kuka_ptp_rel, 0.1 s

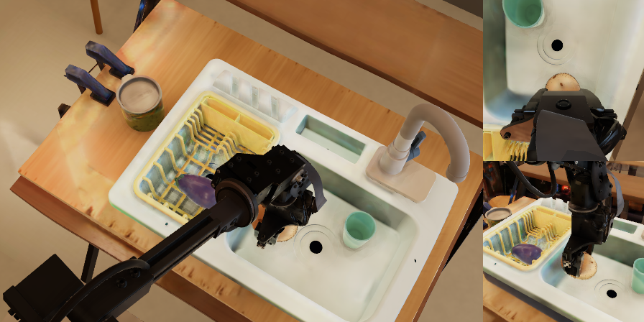R joints -15 3 19 -1 67 70, 288 -83 64, -2 -1 -100, -100 -8 2, 38. Camera 52 -165 790, 36 20 -91, 48 -87 0

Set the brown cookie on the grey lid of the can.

PTP_REL {A1 -0.10, A2 -0.90, A3 -2.49, A4 0.07, A5 3.44, A6 -0.25}
GRIP(27.7)
